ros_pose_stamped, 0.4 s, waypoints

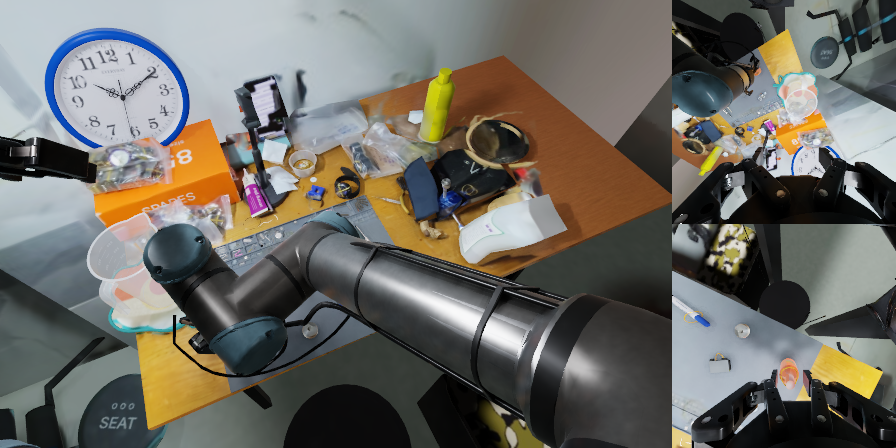R 304 207 72, 1 0 -100, -77 64 0, 45. L 377 355 432, 49 -2 -87, 2 100 -1, 88. Camera 85 -1 769, 56 4 -83, 4 -100 -2
right_pose: {position: {x: 0.3044, y: 0.2072, z: 0.0724}, orientation: {x: -0.426, y: 0.905, z: 0.000, w: 0.004}}
right_gripper: {position: 0.0446}
left_pose: {position: {x: 0.3774, y: 0.3549, z: 0.4316}, orientation: {x: 0.008, y: 0.967, z: -0.009, w: 0.256}}
left_gripper: {position: 0.0876}

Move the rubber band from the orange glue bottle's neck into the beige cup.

right_pose: {position: {x: 0.3041, y: 0.2070, z: 0.0692}, orientation: {x: -0.426, y: 0.905, z: -0.002, w: -0.001}}
right_gripper: {position: 0.0188}
